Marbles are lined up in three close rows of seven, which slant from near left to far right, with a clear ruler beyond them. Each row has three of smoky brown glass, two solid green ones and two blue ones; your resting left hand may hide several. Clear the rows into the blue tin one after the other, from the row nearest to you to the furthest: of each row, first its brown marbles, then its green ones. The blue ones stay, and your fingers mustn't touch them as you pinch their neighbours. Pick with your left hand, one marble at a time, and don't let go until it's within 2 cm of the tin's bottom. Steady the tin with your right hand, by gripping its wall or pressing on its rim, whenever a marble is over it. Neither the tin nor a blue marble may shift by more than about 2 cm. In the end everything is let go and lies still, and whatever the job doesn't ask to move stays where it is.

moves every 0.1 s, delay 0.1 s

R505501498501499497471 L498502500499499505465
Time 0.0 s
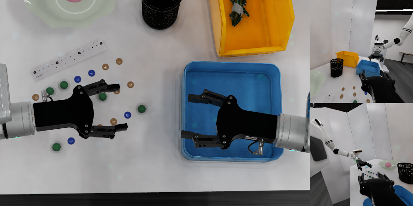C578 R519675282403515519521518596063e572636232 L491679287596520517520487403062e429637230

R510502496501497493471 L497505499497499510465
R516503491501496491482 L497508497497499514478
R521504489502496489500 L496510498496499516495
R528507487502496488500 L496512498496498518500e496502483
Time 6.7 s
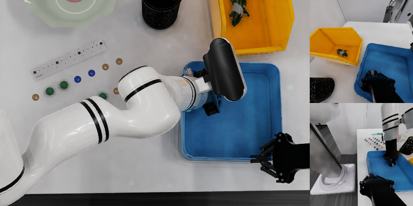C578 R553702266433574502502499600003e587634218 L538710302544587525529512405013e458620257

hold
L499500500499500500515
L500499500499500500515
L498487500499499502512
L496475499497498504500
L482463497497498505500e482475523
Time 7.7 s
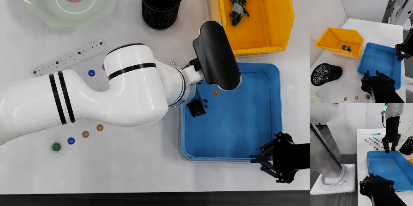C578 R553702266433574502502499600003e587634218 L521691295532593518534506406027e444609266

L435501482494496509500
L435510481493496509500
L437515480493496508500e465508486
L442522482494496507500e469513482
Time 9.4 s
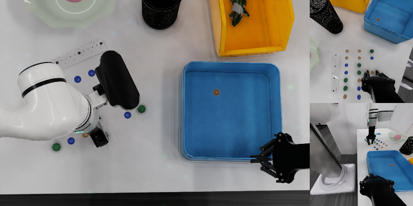C578 R553702266433574502502499600003e587634218 L479711283509599505543500410027e424616258

hold
hold
L500501500499500500481
L500501500499500500481
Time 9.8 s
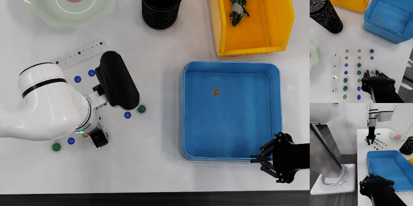C578 R553702266433574502502499600003e587634218 L479711283509599504543500410023e424616258

L501499500500500500489
L501497500
L505485502501501499500
L509475505503502497500
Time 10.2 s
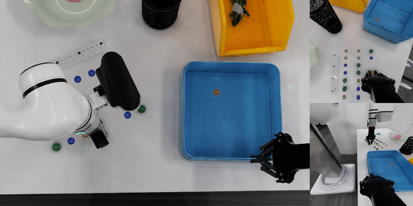C578 R553702266433574502502499600003e587634218 L479710282510599504542500409013e424616259

L527467512504503496490
L540464516504503496490
L556469519505504494490
L559477518505504495490
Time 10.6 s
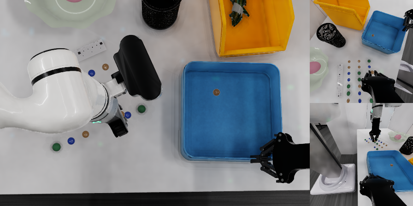C578 R553702266433574502502499600003e587634218 L492697288516598509539503408013e429612263

L563486519505504495490e545500507
L566493520506505494490e548501503
L563510517505505494490
L561521517505505494490
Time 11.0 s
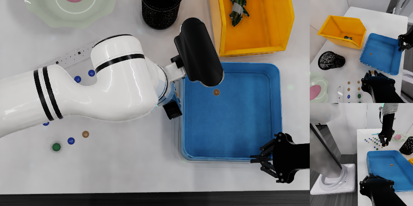C578 R553702266433574502502499600003e587634218 L521694297526595517533508406013e448611265

L543532509505504495490
L529538503504504495490
L512534500503503496490
L505523498502502496490
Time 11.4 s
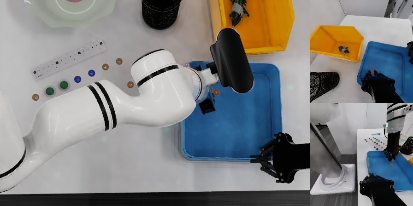C578 R553702266433574502502499600003e587634218 L534705301533592521529512405013e460614261

L501512498e498501500
L498505499e499496504
L500499502
L499500502
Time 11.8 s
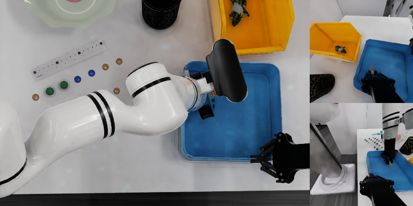C578 R553702266433574502502499600003e587634218 L535710300536591522528512405013e460616259

hold
hold
hold
hold
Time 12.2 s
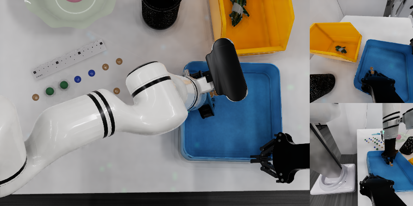C578 R553702266433574502502499600003e587634218 L535710300536591522528512405013e460616260

L499499500501500500515
L500498500501500500515
L497486500499499502512
L495473499497498503500
L481460495497497503500e477475521
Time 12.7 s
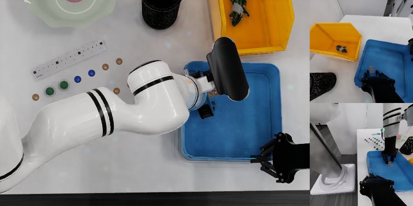C578 R553702266433574502502499600003e587634218 L534706299534592521528511405027e458614261

L464455490496496505500e463472523
L444466489496497507500
L437477486496496506500
L431492481495495506500
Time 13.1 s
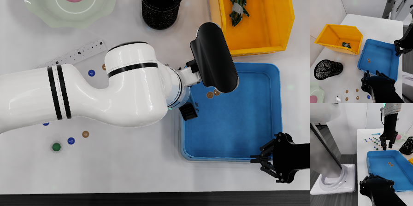C578 R553702266433574502502499600003e587634218 L519691294528595516531507405027e445605268

L431500481495495507500
L431510480494494507500
L434515480495495506500e456510480
L437524479495495506500e461515476
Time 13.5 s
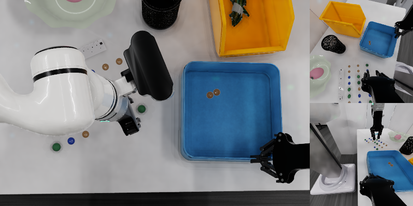C578 R553702266433574502502499600003e587634218 L488692285517598509537502407027e424605265

L444530481495495505500
L463530487496496504500
L480527493497496504500
L495515497
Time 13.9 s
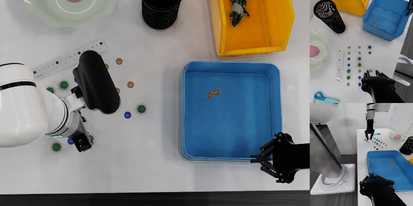C578 R553702266433574502502499600003e587634218 L472704280510599505542500409027e415609259

L500505497
hold
hold
hold
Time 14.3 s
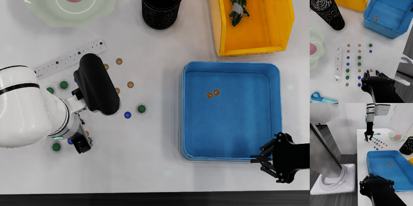C578 R553702266433574502502499600003e587634218 L472705280509600504542500409027e416611258

L500509500
L501517499
L501515498
L501510499
L500505500
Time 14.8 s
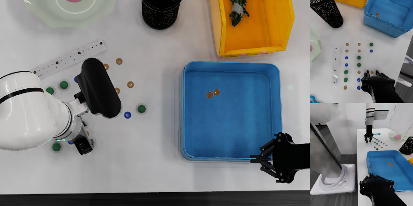C578 R553702266433574502502499600003e587634218 L472711280509599504543500410027e417613257

hold
hold
hold
L500500499500500500481
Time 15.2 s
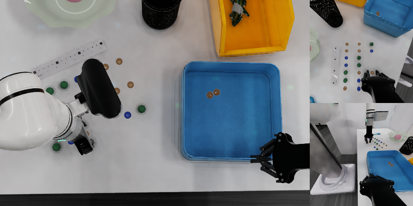C578 R553702266433574502502499600003e587634218 L472711279509599504543500410027e417613257

L500501499500500500481
L500499500500500500489
L500497500500500500495
L507486502501500497500
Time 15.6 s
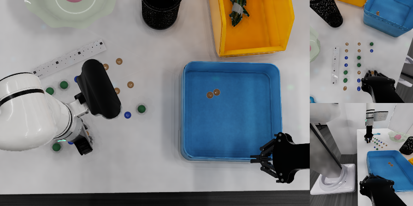C578 R553702266433574502502499600003e587634218 L472711279509599504542500409013e417613257

L513475504502501495500
L532469510504501493490
L548467513504501492490
L562471515505502490490
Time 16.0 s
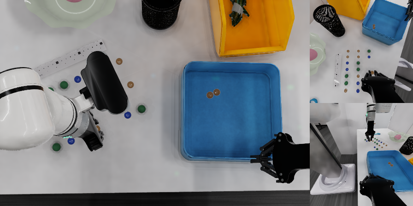C578 R553702266433574502502499600003e587634218 L481701282517598507542499409013e418611259

L565477515505502490490e531509508
L567484515505502489490e535514504
L569489513505502489490
L570495513505502489490
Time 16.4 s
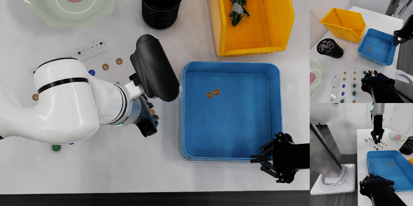C578 R553702266433574502502499600003e587634218 L511693288534593514540500408013e432614262

L571499514505502488490
L568511513505502488490
L566519512505502489490
L550529507504502490490
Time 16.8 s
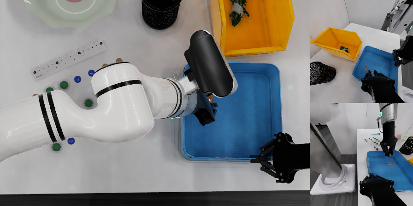C578 R553702266433574502502499600003e587634218 L536696294547586520538500408013e445618260

L537534503503502490490
L517531500502500492490
L509522497502500493490
L503510499501500496490
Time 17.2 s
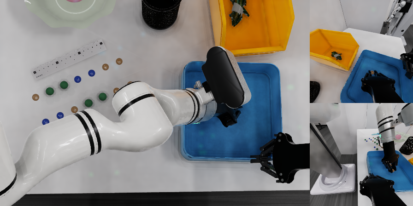C578 R553702266433574502502499600003e587634218 L548708296558578522536500407013e455623255

hold
hold
hold
L500499501500500500515
L500498501500500500515
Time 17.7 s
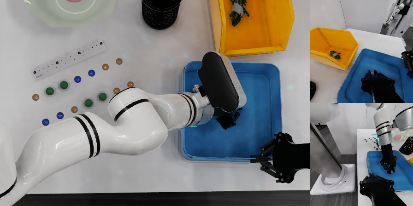C578 R553702266433574502502499600003e587634218 L548710296560577523536500407014e455622255

L497487500498500504512
L494475499497499508500
L478463502497499510500e485469528
L460459501496500513500e476462531
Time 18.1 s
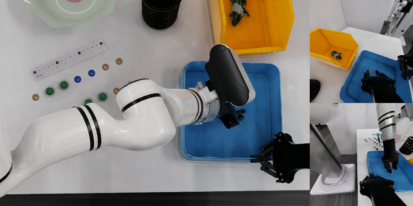C578 R553702266433574502502499600003e587634218 L547703294554582520537498407027e454618259

L443468504496499515500
L437477501495498515500
L432492499494497516500
L434501499494497515500
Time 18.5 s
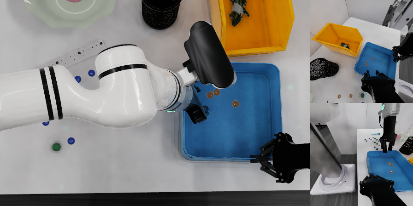C578 R553702266433574502502499600003e587634218 L521691293533594513539499408027e444605269

L442518497494498514500
L449531497494498513500
L469532496494498511500e512514494
L488529496495498509500e526514494
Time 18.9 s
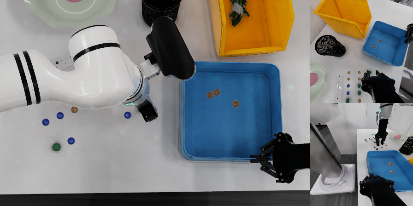C578 R553702266433574502502499600003e587634218 L499701294513599506542500409027e441604269

L501516495497499504500
L503504496
hold
hold
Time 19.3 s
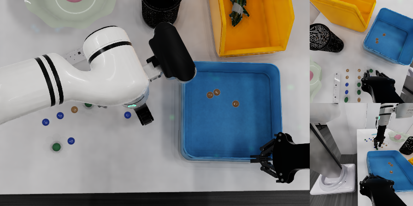C578 R553702266433574502502499600003e587634218 L500705292510599504543500410027e446607268

hold
L501509500
L501517500
L501516498
L500511498
L500505499
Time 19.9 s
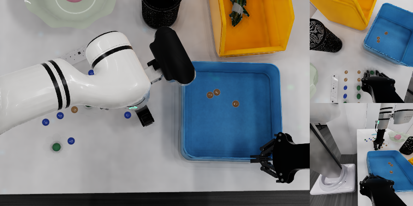C578 R553702266433574502502499600003e587634218 L500710293510599504543500410027e447609267

L499502499
hold
hold
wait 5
L500501500500500500481
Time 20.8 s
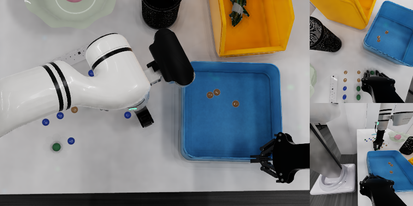C578 R553702266433574502502499600003e587634218 L500711292510599504543500410027e448609266

L500501500500500500481
L500499500500500501489
L500498500500500501494
L502486500501502497494
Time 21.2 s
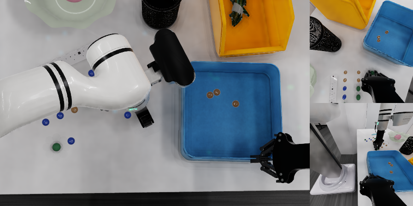C578 R553702266433574502502499600003e587634218 L500711292509600504543500410015e446609267

L505475500502503493494
L516464502504502491490
L530457501504502490490
L548466499505505489490
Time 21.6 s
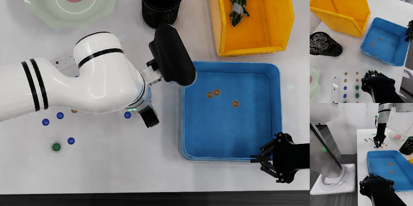C578 R553702266433574502502499600003e587634218 L506700291520598507539498408015e442606268

L557478497505505488490
L564492493505505487490
L566502493505505486490
L562516492504505487490
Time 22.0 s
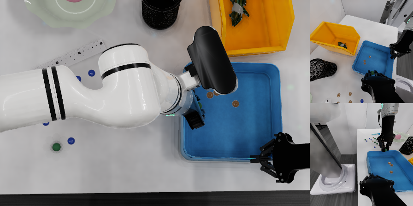C578 R553702266433574502502499600003e587634218 L533693290540591512532498405015e448608266

L558525491504505488490
L543531491504505488490
L531534492503505488490
L514529495502502491490
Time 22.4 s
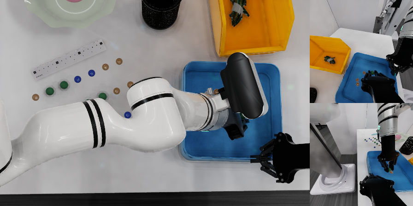C578 R553702266433574502502499600003e587634218 L550703288555582514524500403015e456616260

L508519494501501492490
L504510497501501495490e501501498
L500502502
hold
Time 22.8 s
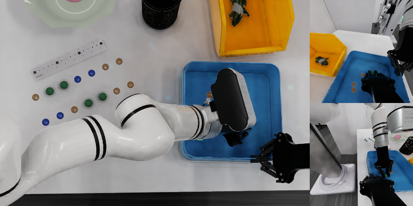C578 R553702266433574502502499600003e587634218 L553710286563577514522500403015e457621256

hold
hold
hold
L501499500500500500514
L501498500500500500513
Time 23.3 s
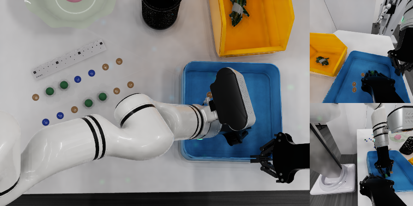C578 R553702266433574502502499600003e587634218 L553710286563577514523500403017e457620257

L496487500499499503510
L492476500498498505500
L472468501500500507500
L454466498499499508500e460469525
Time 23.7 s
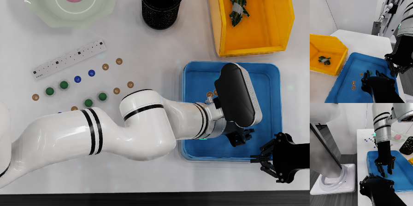C578 R553702266433574502502499600003e587634218 L551703284559580513525497403027e453615261

L439474500499497510500e454472518
L433482500499497510500
L431489497498496510500
L431493496498495511500
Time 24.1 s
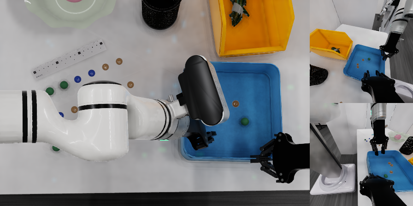C578 R553702266433574502502499600003e587634218 L527692281548587512528497404027e436606268

L431498494497496511500
L431500493496496511500e462492490
L430503493496495511500e463496486
L432506491496495510500
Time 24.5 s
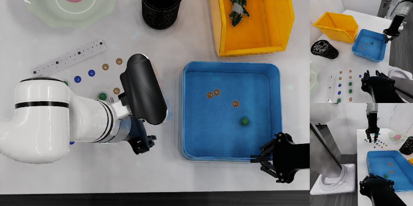C578 R553702266433574502502499600003e587634218 L496692278532594509534498406027e419599265

L432510492497496510500
L433513491497496510500
L437518491497496510500e473502479
L442522491497496509500e477507477
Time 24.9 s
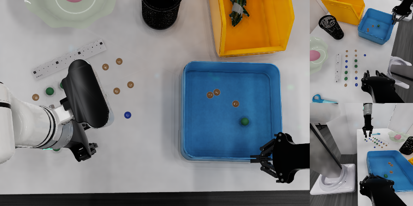C578 R553702266433574502502499600003e587634218 L472696275519598507538499408027e408597260

L461524494497496507500
L476524497498497506500
L493513499
L499504499
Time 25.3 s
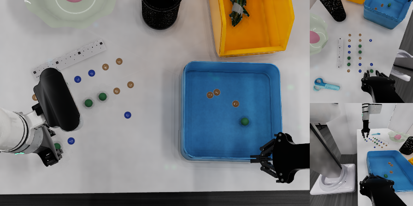C578 R553702266433574502502499600003e587634218 L457705273509600504542500409027e403600256

hold
hold
L501509499
L502518498
L501516497
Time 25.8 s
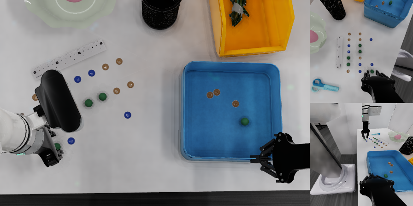C578 R553702266433574502502499600003e587634218 L458709273509600504542500409027e404602255

L501510499
L500505500
L500502499
hold
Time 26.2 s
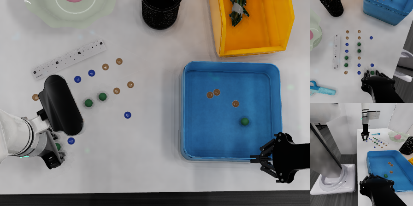C578 R553702266433574502502499600003e587634218 L458711273509599504542500409027e405604255

hold
L500501500500500500481
L500501500500500500481
L500499500500500500490
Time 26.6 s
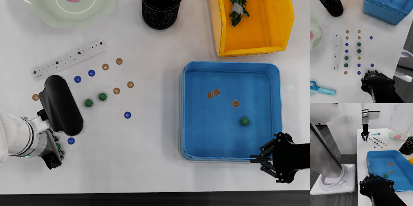C578 R553702266433574502502499600003e587634218 L458711273509599504542500409017e405604255

L500498500500500500494
L504487501500501499494
L507476501500501498494
L524467507502502497490
